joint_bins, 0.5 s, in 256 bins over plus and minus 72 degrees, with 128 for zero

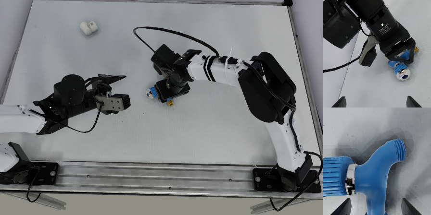R joints 50 127 92 -40 -5 22, 291 -32 22, 9 23 -97, 49 -86 -16, 57. L joints -48 79 24 36 6 54, 245 102 151, 55 -77 -33, -65 -14 -74, 70. Camera -172 -21 901, 43 1 -90, 3 -100 1

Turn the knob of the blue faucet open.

128 117 132 113 128 128 158 128 128 128 128 128 128 191
